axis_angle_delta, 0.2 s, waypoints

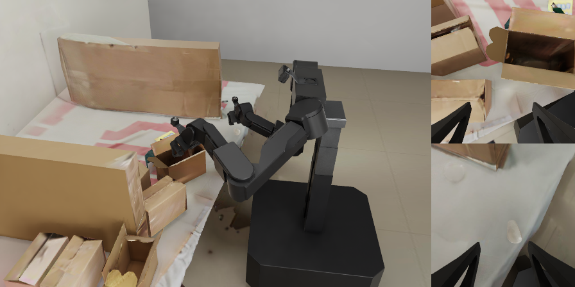R 318 -346 91, 30 -52 -80, -88 -48 -2, 61. L 483 194 269, 45 -29 -85, -54 -84 0, 78. Camera 144 1502 1220, 12 -82 -56, -99 -15 0

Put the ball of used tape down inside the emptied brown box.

right position: -0.5 -1.1 -0.6; rotation: 0.17 0.17 -0.97 4.8
left position: 0.0 0.0 0.0; gripper: 8.0
